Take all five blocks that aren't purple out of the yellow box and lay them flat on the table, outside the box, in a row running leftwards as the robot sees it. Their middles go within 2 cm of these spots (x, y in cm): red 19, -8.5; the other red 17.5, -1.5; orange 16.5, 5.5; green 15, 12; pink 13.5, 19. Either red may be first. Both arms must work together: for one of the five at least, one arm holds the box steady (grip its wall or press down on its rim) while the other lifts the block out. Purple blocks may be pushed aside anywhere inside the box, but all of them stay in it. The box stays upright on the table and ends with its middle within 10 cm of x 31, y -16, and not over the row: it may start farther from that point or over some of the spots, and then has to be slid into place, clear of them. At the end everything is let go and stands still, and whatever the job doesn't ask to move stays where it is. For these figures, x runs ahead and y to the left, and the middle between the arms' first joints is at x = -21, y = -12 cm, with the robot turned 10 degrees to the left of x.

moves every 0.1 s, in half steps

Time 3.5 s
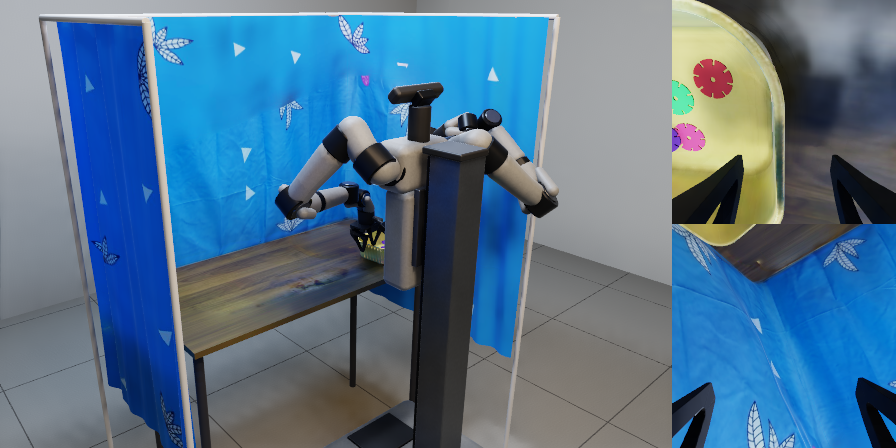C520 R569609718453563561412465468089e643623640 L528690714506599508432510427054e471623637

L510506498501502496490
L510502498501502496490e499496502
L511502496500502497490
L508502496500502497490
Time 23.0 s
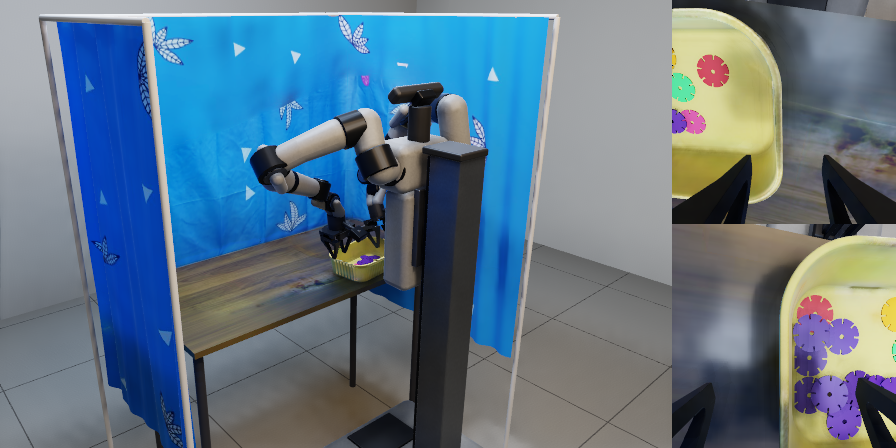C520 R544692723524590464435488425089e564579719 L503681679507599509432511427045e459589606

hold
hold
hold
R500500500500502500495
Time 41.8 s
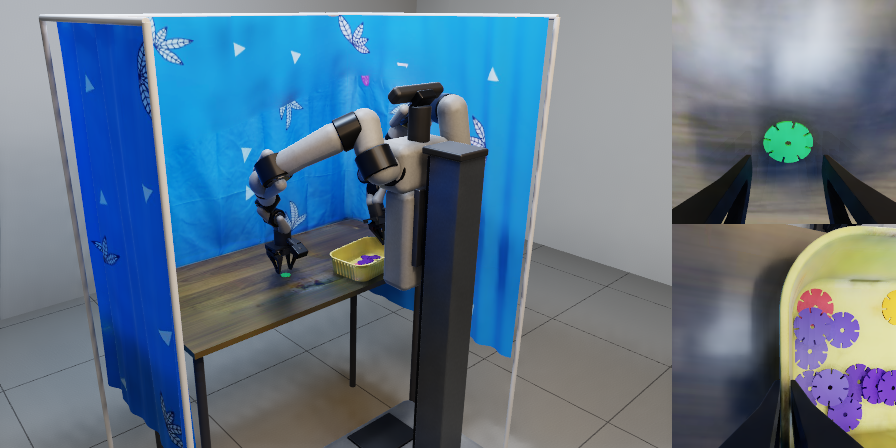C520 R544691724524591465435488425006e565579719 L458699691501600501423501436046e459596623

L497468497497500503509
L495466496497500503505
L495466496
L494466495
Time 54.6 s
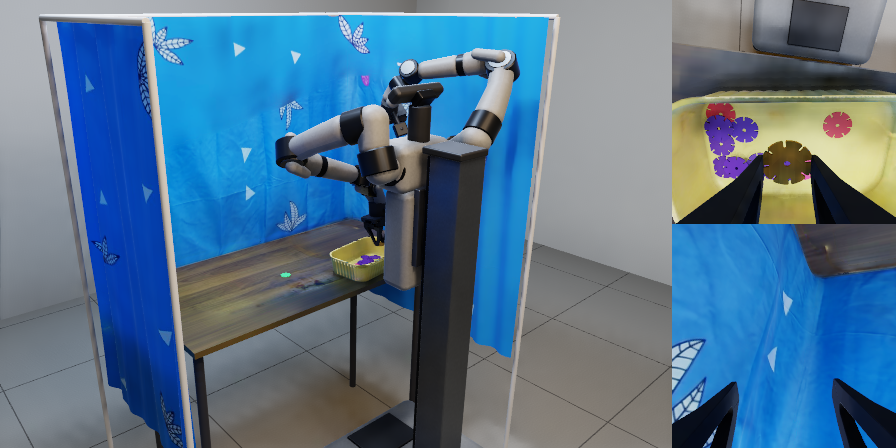C520 R544596749501578562407524472059e618537674 L537678697507600493432500427030e470590646

L496466499
L497466497
L496466499
L498468499
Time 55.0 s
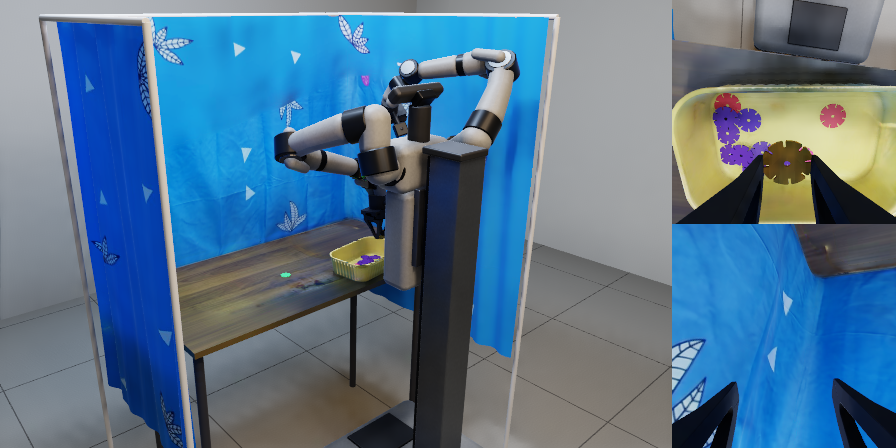C520 R544596749501578562407524472059e618537674 L536672697507600493432500427030e469587645

L497482497
L498492496
L497496497
L500496497
L500496497
L500496497
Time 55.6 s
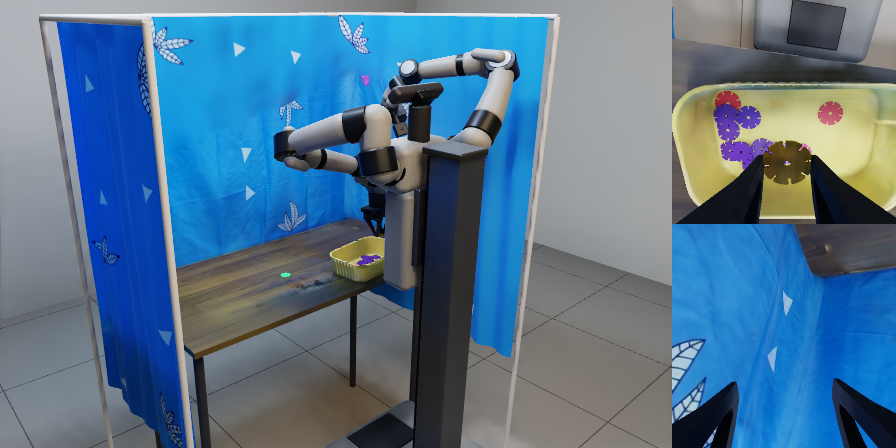C520 R544596749501578562407524472059e618537674 L536671697507600493432500427030e469586644

L498496499
hold
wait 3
L492502506e498502496
L474510523504500498500e495504493
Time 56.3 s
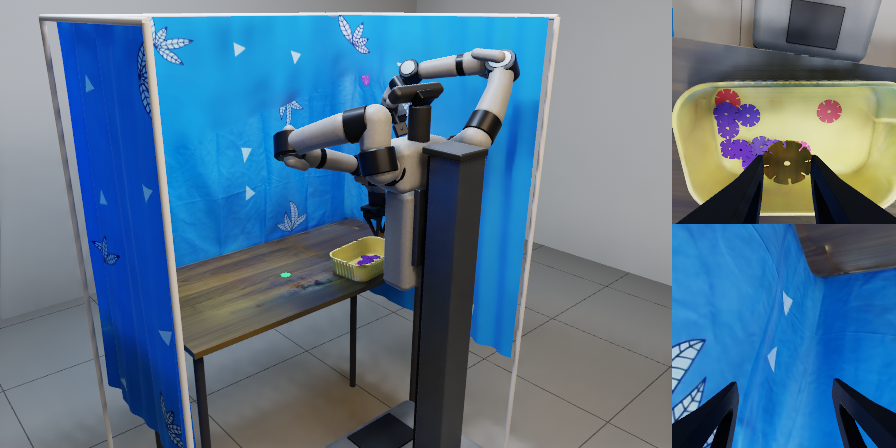C520 R544596749501578562407524472059e618537674 L536671697507600493432500427030e468586644

L445522543507500498500e490510487
L408536556508498499500e487514481
L382544559510498500500e485518477
L365552545507500501500e485520475
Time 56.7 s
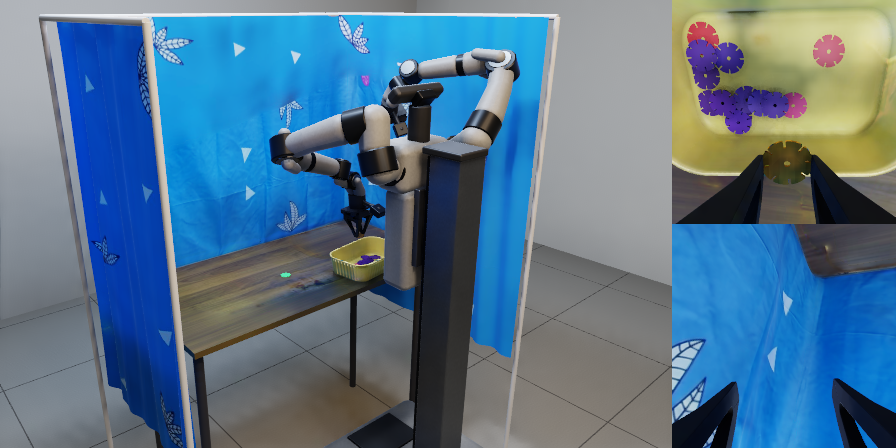C520 R544596749501578562407524472059e618537674 L517676707506600498431503428030e466587640

L350556525e483522473
L344558502500498500500e483522470
L348556477494498501500e484520472
L364552458491498498500e487520474
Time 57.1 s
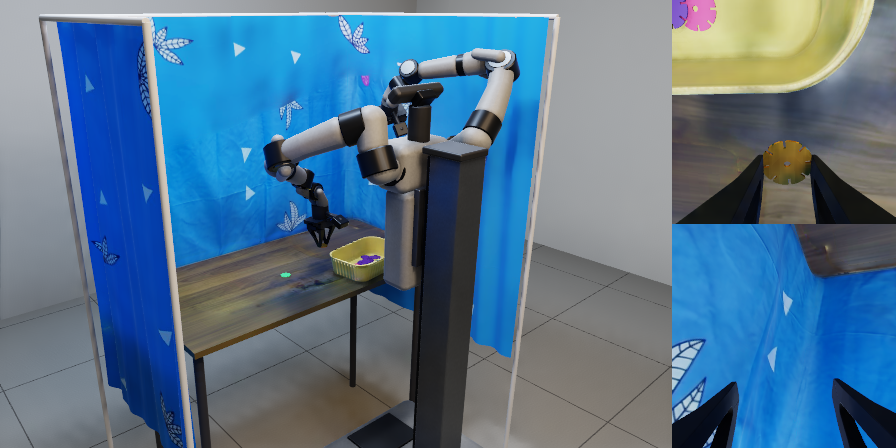C520 R544596749501578562407524472059e618537674 L486686708505600497431502428030e463590635

L387544452491498498500e489516478
L414536453491498498500e493514484
L454522468495500496500e496510489
L485512487e498506496
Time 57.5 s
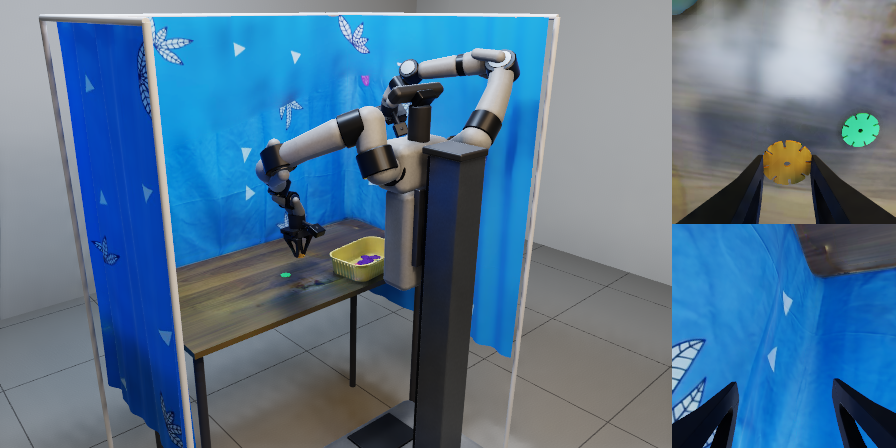C520 R544596749501578562407524472059e618537674 L471691700506600492432498427030e462592632

L501508496
L504506498
L504506498
L504506498
L504506498
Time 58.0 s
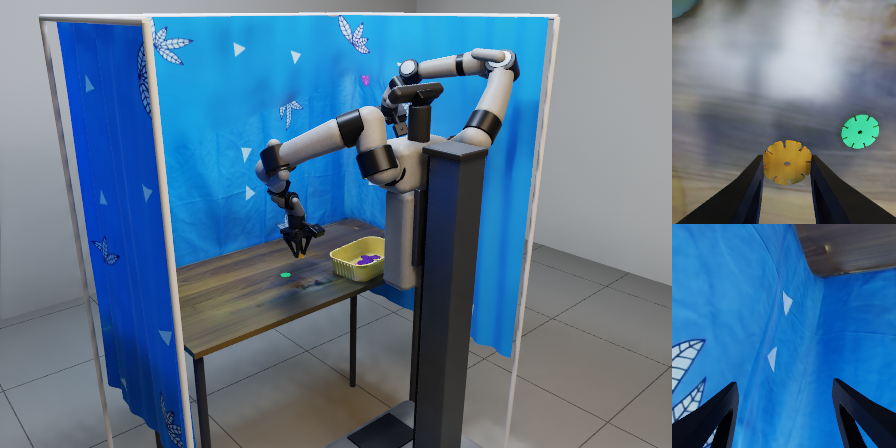C520 R544596749501578562407524472059e618537674 L471691700507600493432499427030e462592632

L501506498
L498504499
hold
hold
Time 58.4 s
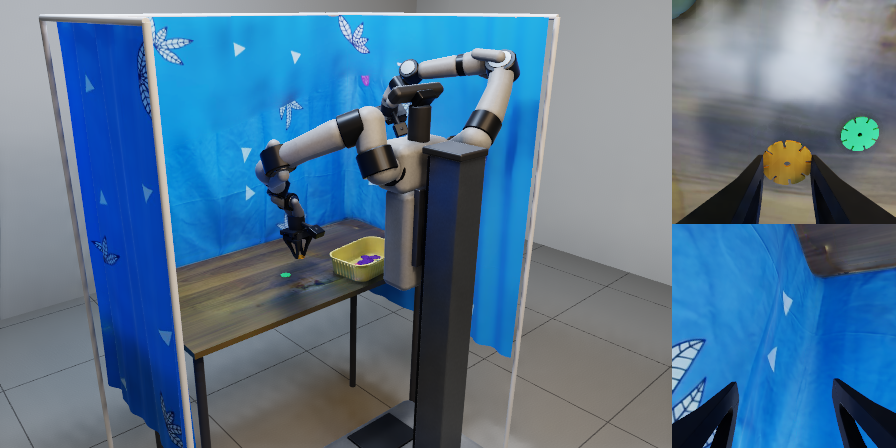C520 R544596749501578562407524472059e618537674 L471691700507599493432499427030e462593632

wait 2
L500512500
L500524500
L501532498
L503532500
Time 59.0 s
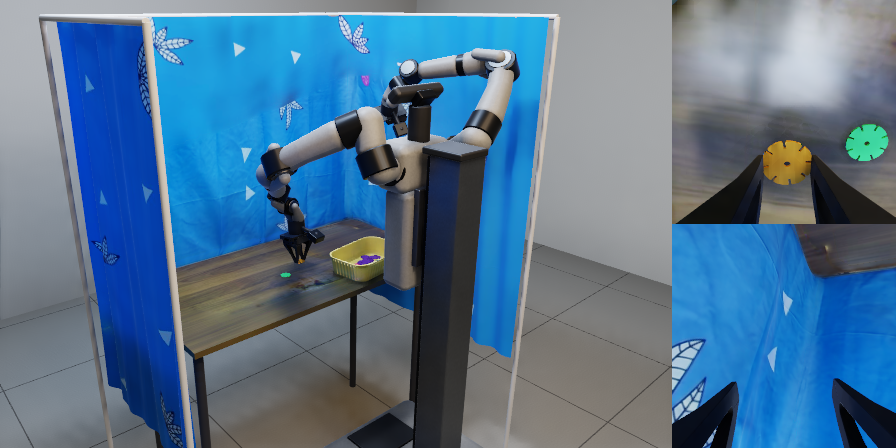C520 R544596749501578562407524472059e618537674 L471696700507600493432499427030e462595633

L502522501
L503522503
L502526501
L503522500
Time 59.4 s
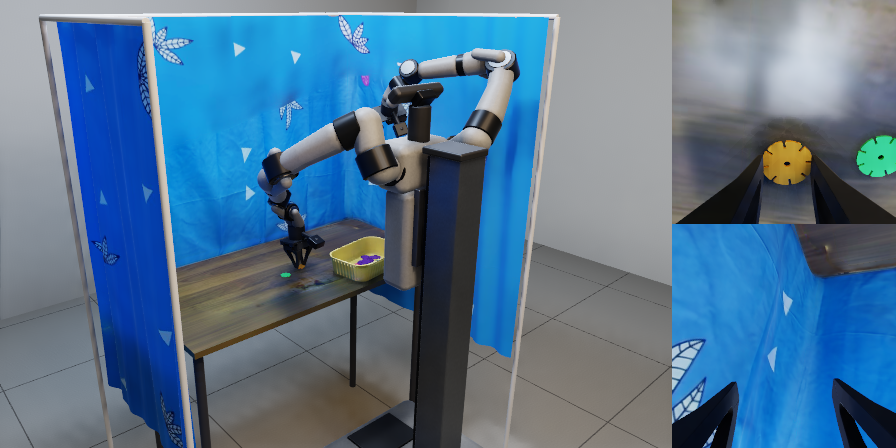C520 R544596749501578562407524472059e618537674 L471701700507599493431499427030e463598634

L503516500
L499510502
L499506502500498500516
L500502500500498500516
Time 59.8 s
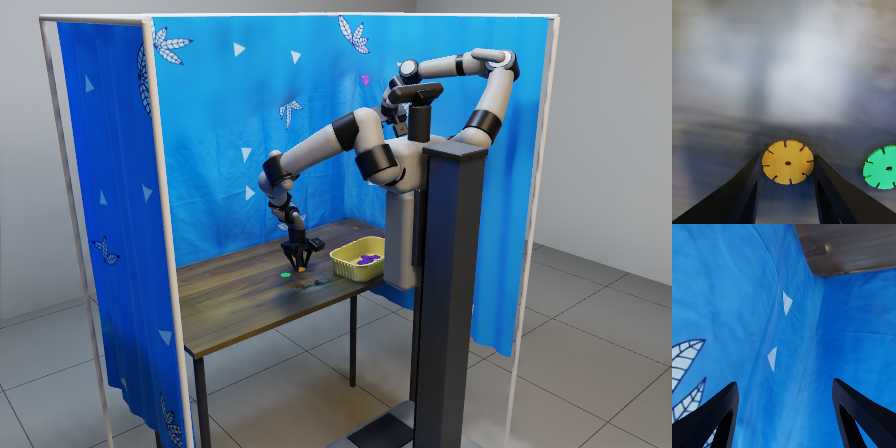C520 R544596749501578562407524472059e618537674 L471703700507599493431500427038e463600635

L500500500500498500512
L498498499
L498486499
L498476499
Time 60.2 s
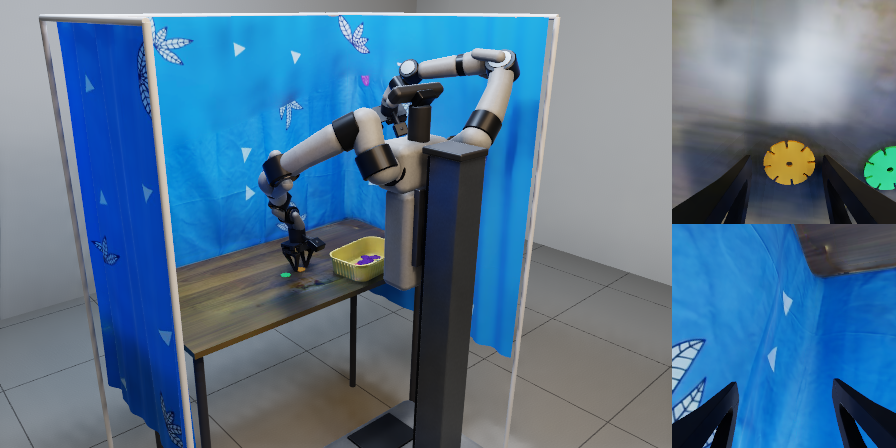C520 R544596749501578562407524472059e618537674 L471702700508599493432500427045e463599635

L497472497
L496466502500500503508
L496466499497500503508
L494466498497500503505
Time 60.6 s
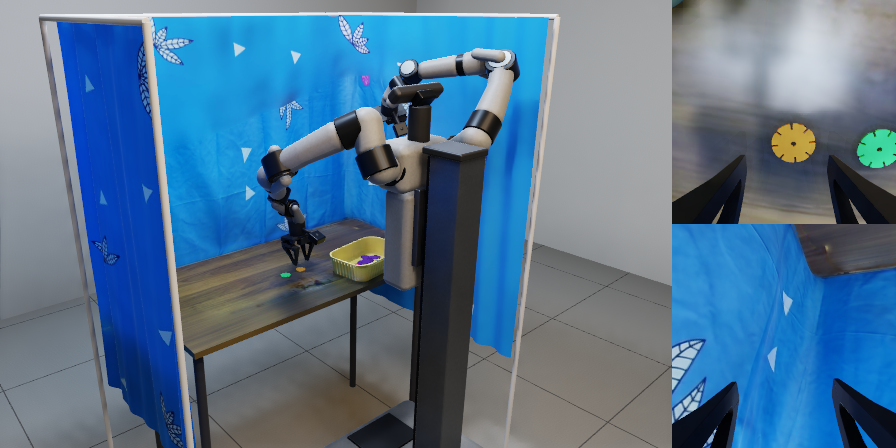C520 R544596749501578562407524472059e618537674 L472696701508599494432501427052e462596633

L494466498
L495466496
L495468493
L497466495
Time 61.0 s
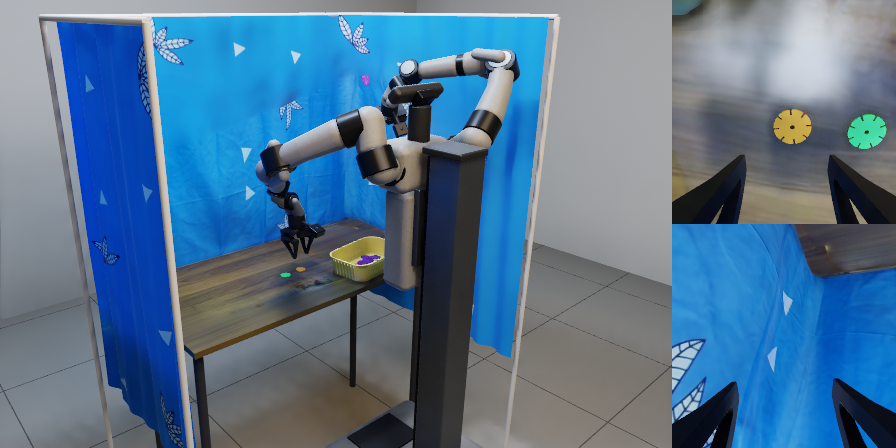C520 R544596749501578562407524472059e618537674 L471690701508600494432501427052e462592632

L495466496
L497466497
L497466495
L497466495
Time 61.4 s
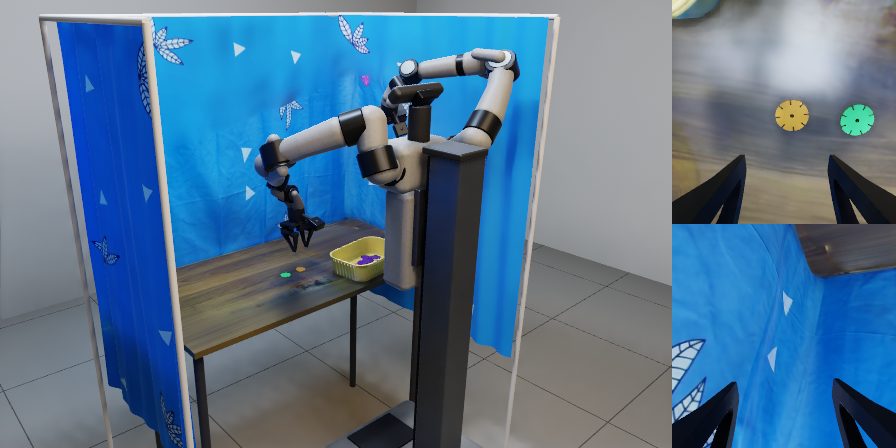C520 R544596749501578562407524472059e618537674 L471684701508600494432501426052e462588631

L497466495
L497470495
L499480494
L499492494
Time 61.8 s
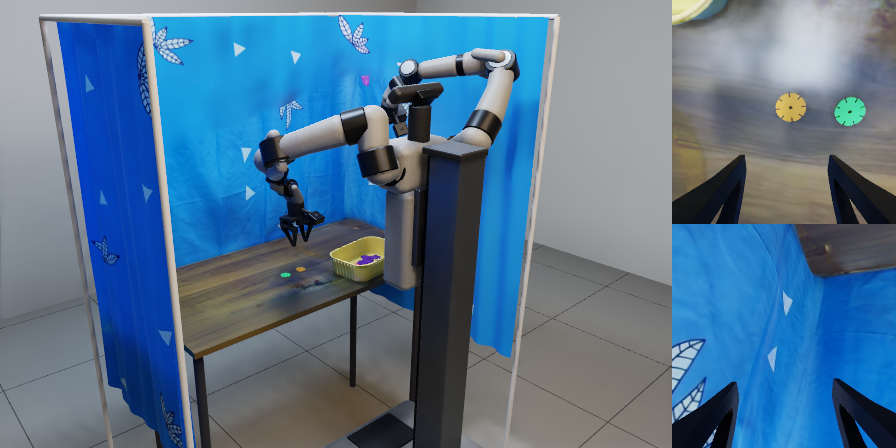C520 R544596749501578562407524472059e618537674 L471680701507600494432501426052e462586630

L499496494
L499496494
L499496494
L499496494
L500498497
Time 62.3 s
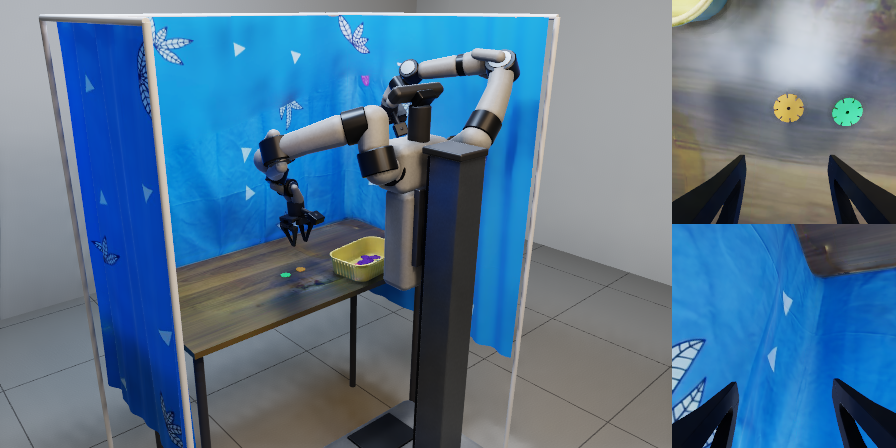C520 R544596749501578562407524472059e618537674 L471680701507600493432500426052e462585630

hold
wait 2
L507502501e500500500
L527506504502500501500e502500501
L556512510503502505500e505500507
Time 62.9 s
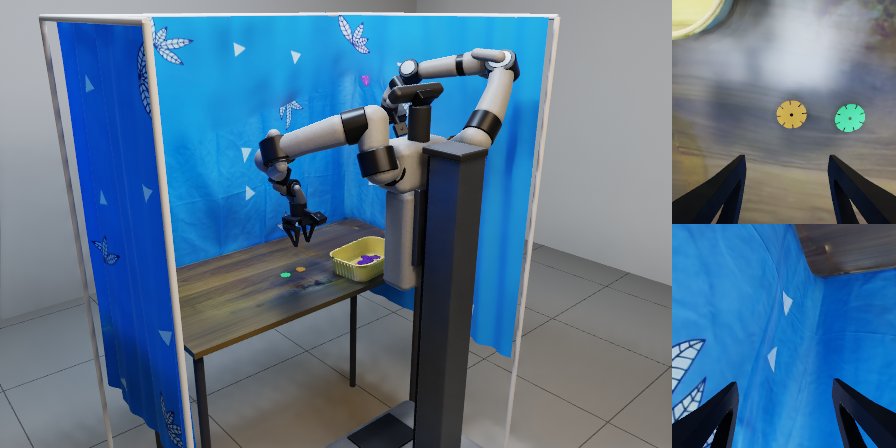C520 R544596749501578562407524472059e618537674 L474681700506600493432499426052e462585630

L582514513505502507500e505500512
L604512512505504507500e509500518
L616510504508504506500e509500520
L621508491508502506500e510500519
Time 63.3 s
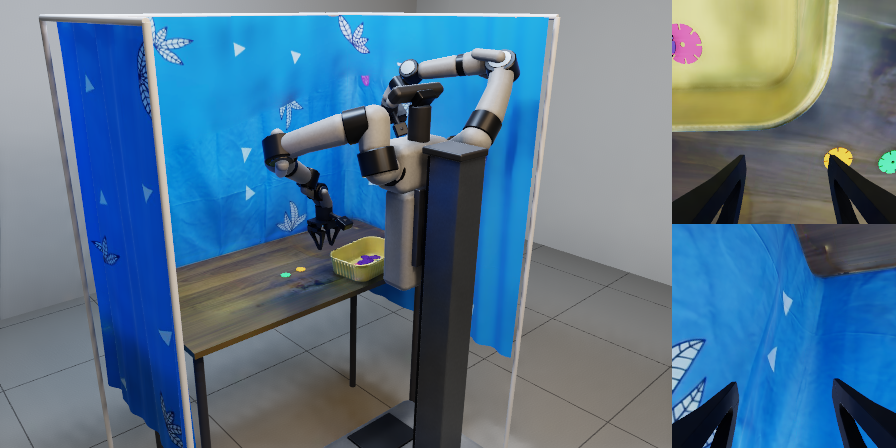C520 R544596749501578562407524472059e618537674 L495684700502600496432499427052e463585632

L621504478506502505500e510500519
L612498470506500505500e510500519
L597492466506500502500e509498518
L582490466e509498515
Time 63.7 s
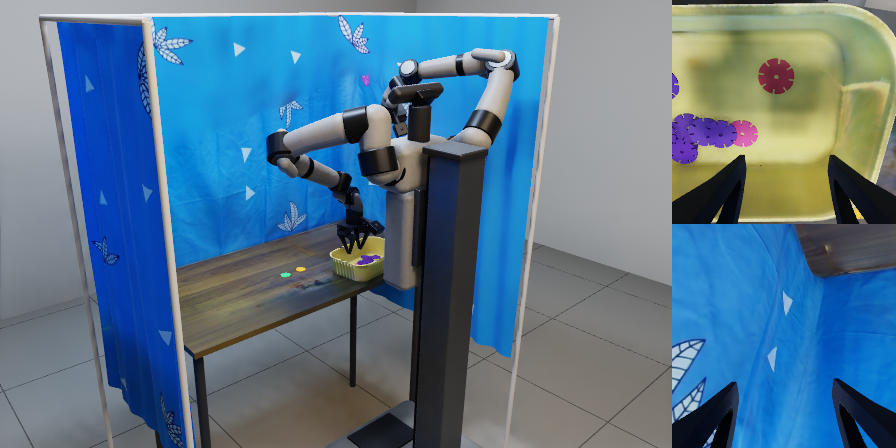C520 R544596749501578562407524472059e618537674 L518684692501600498432499427052e465585635

L557490474504498501500e508498512
L533494485e504500508
L511496499e502500504
L499498507
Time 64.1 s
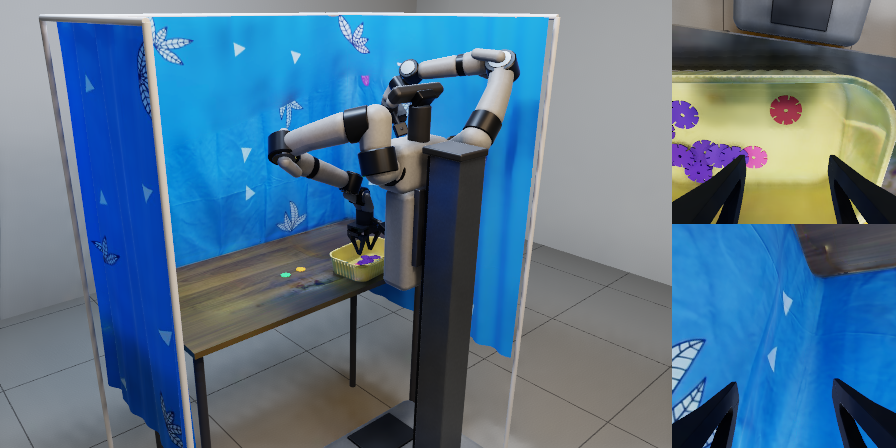C520 R544596749501578562407524472059e618537674 L524683689501600499432500426052e466585637

L499500507
L499500507
L499500507
L499500507
L499500504
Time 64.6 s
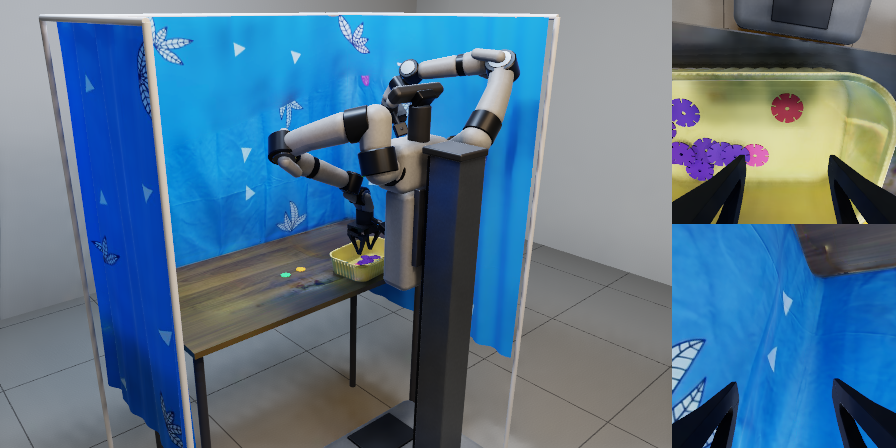C520 R544596749501578562407524472059e618537674 L524683689500600500432500426052e466585637

hold
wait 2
L502512501
L502524501
L504530498
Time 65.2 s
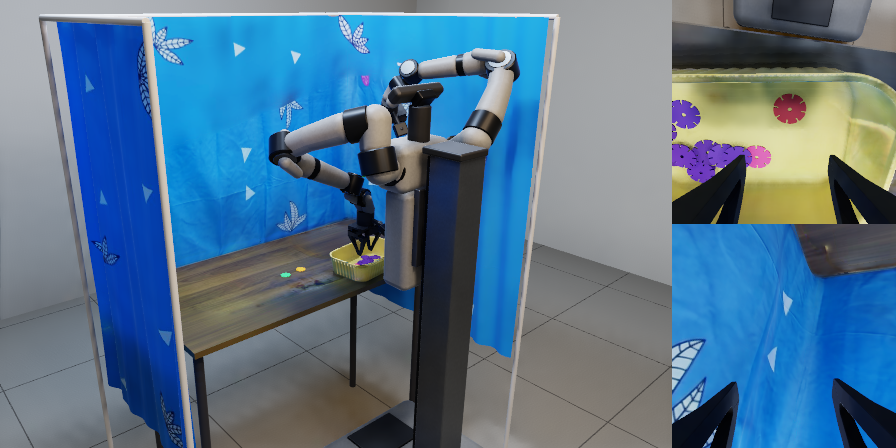C520 R544596749501578562407524472059e618537674 L524684690499600500432499427052e466586638

L501532496
L506528499
L506526499
L503524500
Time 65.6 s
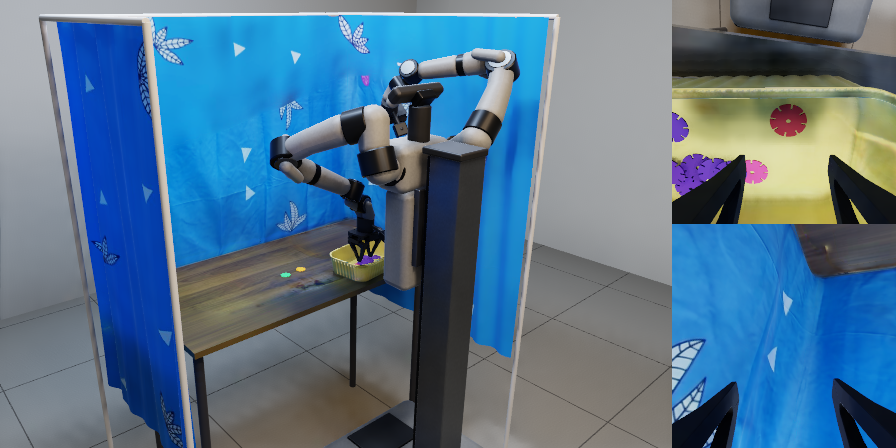C520 R544596749501578562407524472059e618537674 L524689689499600500432499427052e466590639

L503522500
L503520500
L504518498
L503518500
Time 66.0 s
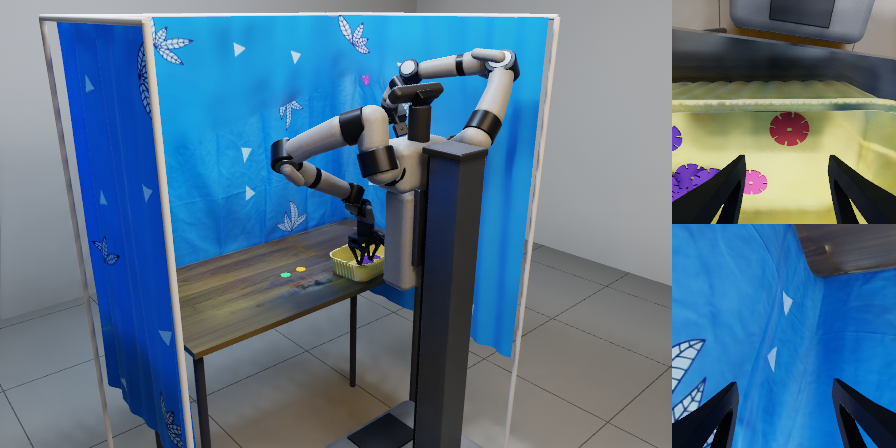C520 R544596749501578562407524472059e618537674 L524693689499600499432499427052e467592640

L501516498
L503514500
L503514500
L503514500
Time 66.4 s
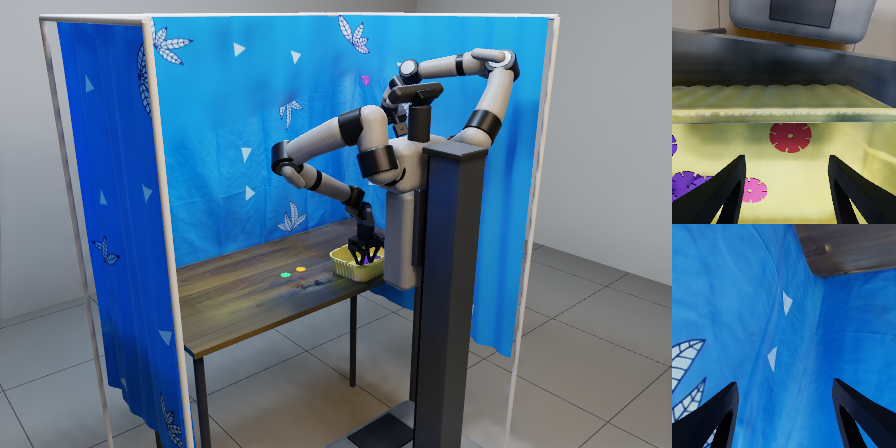C520 R544596749501578562407524472059e618537674 L524695689499600500432499427052e467594641

L501514498
L501514498
L501514498
L501510498
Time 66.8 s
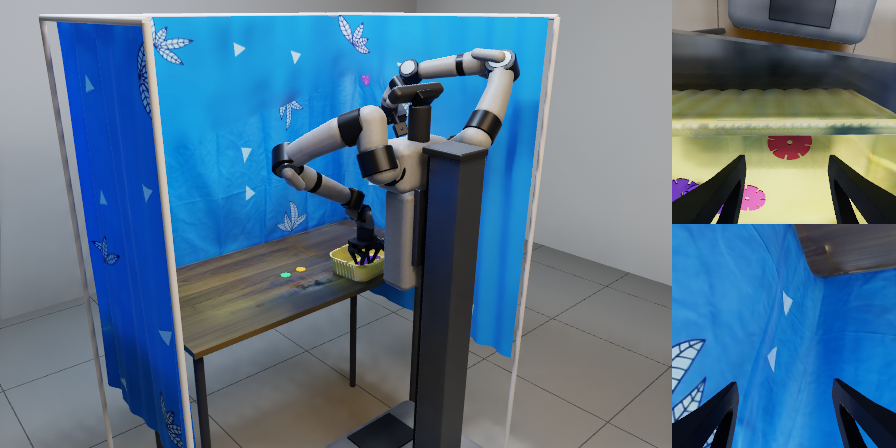C520 R544596749501578562407524472059e618537674 L524697689499600499432499427052e467595641

L503510500
L502512501
L503514500
L503514497
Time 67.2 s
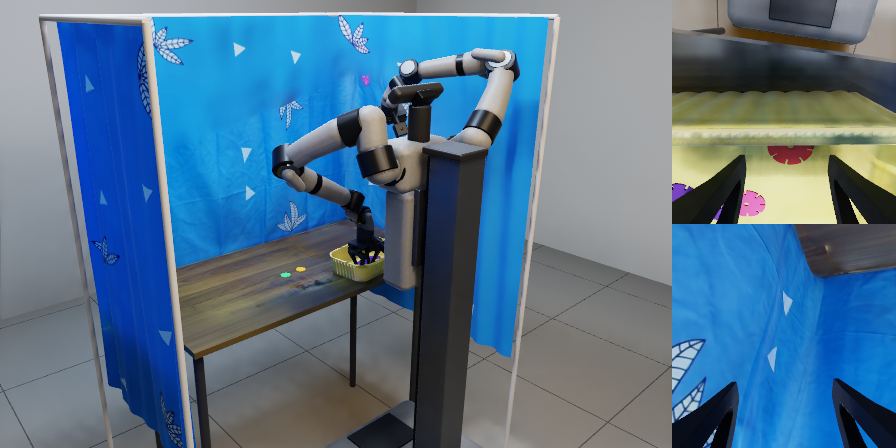C520 R544596749501578562407524472059e618537674 L524698689499600500432499427052e468596641

L503510497
L501508498
L502504501
L502504501
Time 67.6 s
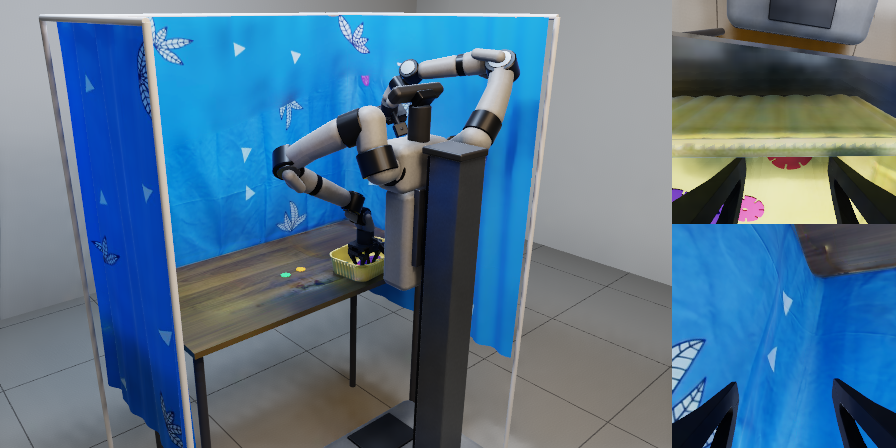C520 R544596749501578562407524472059e618537674 L524699689499600499432499427052e468596641

hold
hold
hold
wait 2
L497506497
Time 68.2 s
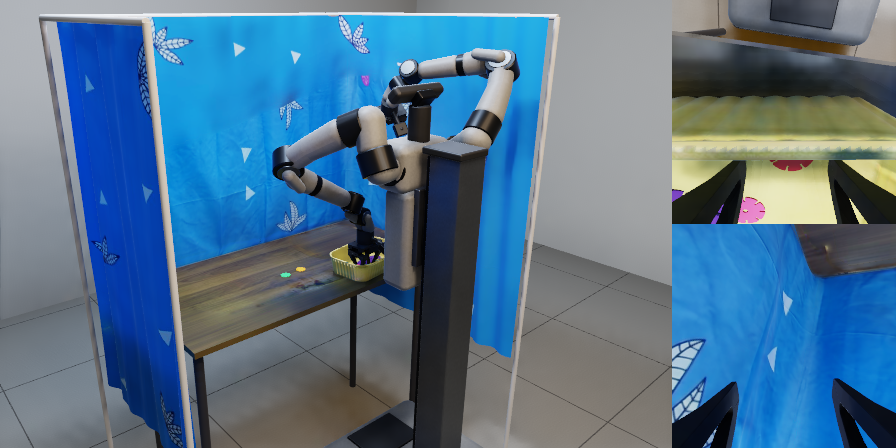C520 R544596749501578562407524472059e618537674 L524700690500600500432500426052e468597641

L494512498
L495516496
L498516496
L503510497
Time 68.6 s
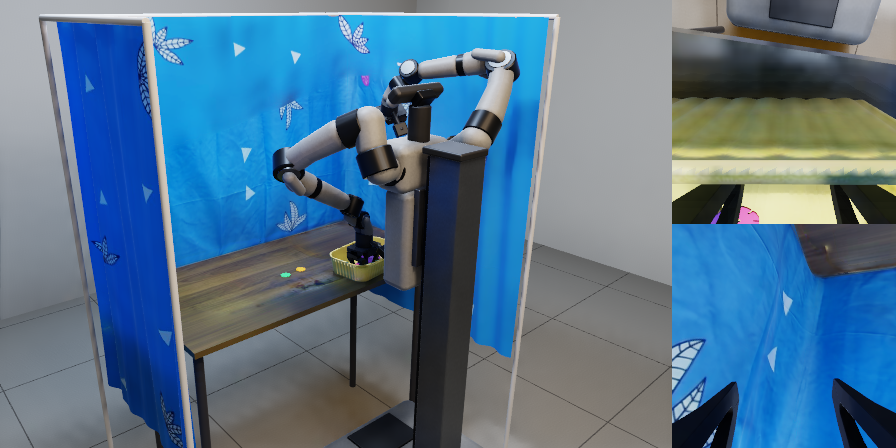C520 R544596749501578562407524472059e618537674 L523702689499600500433500426053e468598641

L501506498
L501506498500502500470
L500506497500502500470
L501502493500502500482
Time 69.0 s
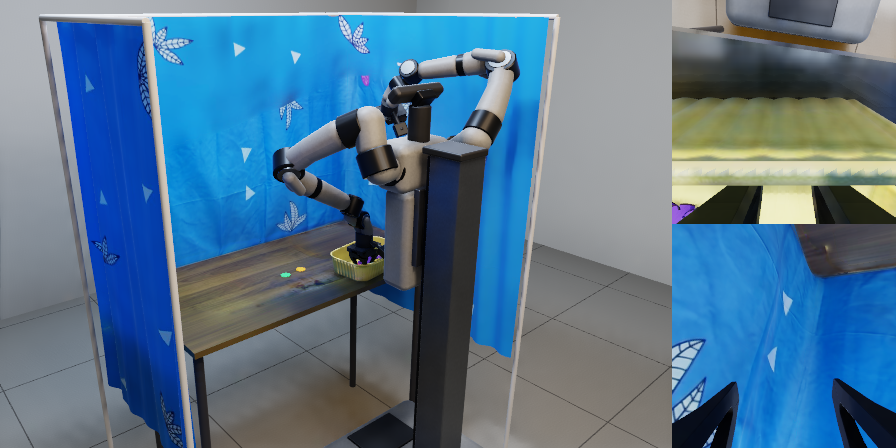C520 R544596749501578562407524472059e618537674 L523702690499600500432499426029e468598641

L499500494500500500495
L501500496500500500495
L501500496500502500495
L501492496500502500505
L499482494
L499474494
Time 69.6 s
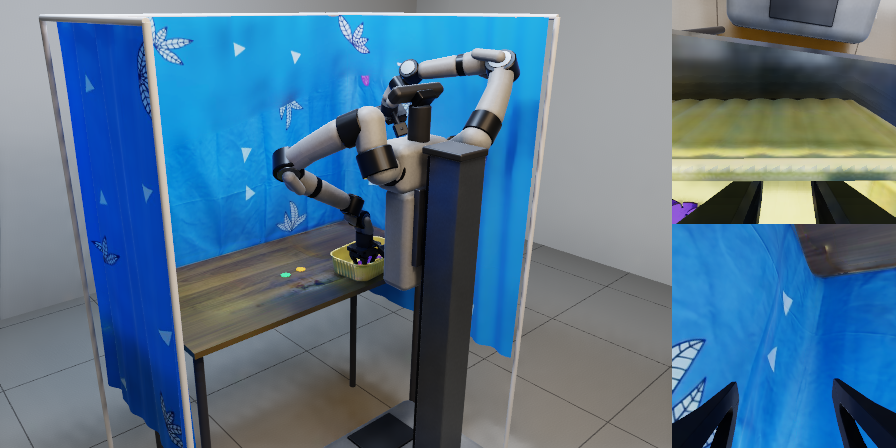C520 R544596749501578562407524472059e618537674 L523701689499600501432500427029e468597641

L497468497
L496466499
L495466496
L496464499
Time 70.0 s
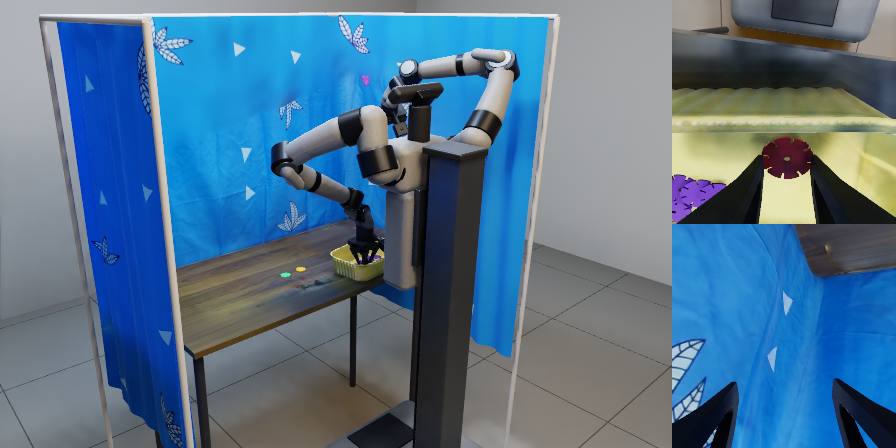C520 R544596749501578562407524472059e618537674 L524695689500600501431501427029e467593640

L495474496
L494472498
L495470496
L496464499
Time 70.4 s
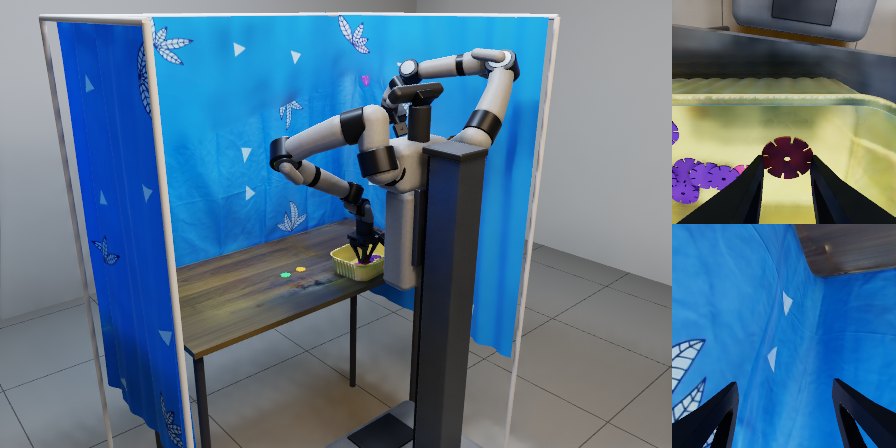C520 R544596749501578562407524472059e618537674 L524690689500600501432501427029e466590638

L497464497
L495464496
L497464497
L495466496
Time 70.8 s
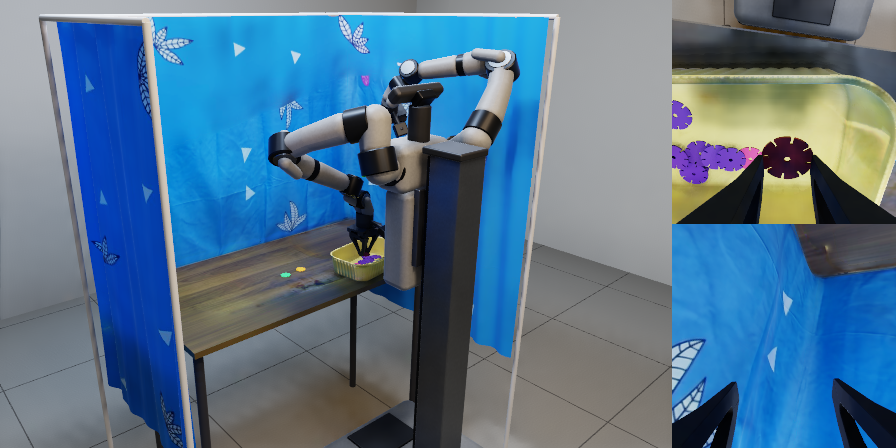C520 R544596749501578562407524472059e618537674 L523684689500600501432501427029e466586637

L497468495
L497480495
L498490496
L499494494
